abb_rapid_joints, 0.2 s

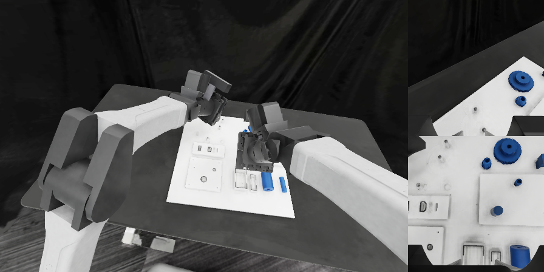R joints 25 110 83 -35 8 18, 401 -79 75, 49 6 -87, 9 -100 -2, 48. L joints -15 134 106 -7 16 12, 588 47 77, 69 -48 -55, -58 -82 -1, 30. Camera 128 34 548, 61 6 -79, 17 -98 5
T_ROB_R: MoveAbsJ [24.6,110.1,83.1,-34.6,8.4,17.9], vmax, fine, tool0;
T_ROB_R: g_MoveTo 47.6;
T_ROB_L: MoveAbsJ [-15.5,134.0,106.1,-7.0,16.1,11.9], vmax, fine, tool0;
T_ROB_L: g_MoveTo 30.1;

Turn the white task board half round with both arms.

T_ROB_R: MoveAbsJ [25.3,113.2,84.8,-32.6,9.4,19.7], vmax, fine, tool0;
T_ROB_R: g_MoveTo 48.0;
T_ROB_L: MoveAbsJ [-16.6,140.1,113.6,-10.2,19.7,15.5], vmax, fine, tool0;
T_ROB_L: g_MoveTo 29.8;
